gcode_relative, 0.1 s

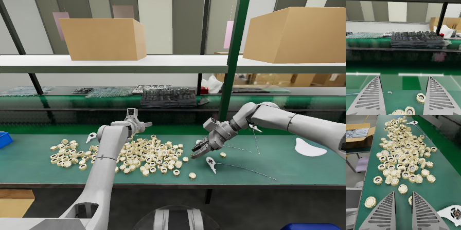R 320 -88 63, 11 65 -75, 99 -17 0, 43. L 516 224 125, 90 -2 -43, -1 -100 2, 119. Base. Camera -242 26 576, 89 0 -46, 0 -100 0

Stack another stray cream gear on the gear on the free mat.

T1 G91 G1 X-0.2 Y2.8 Z-2.3 A0.1 B0.1 C0.0 S43.9
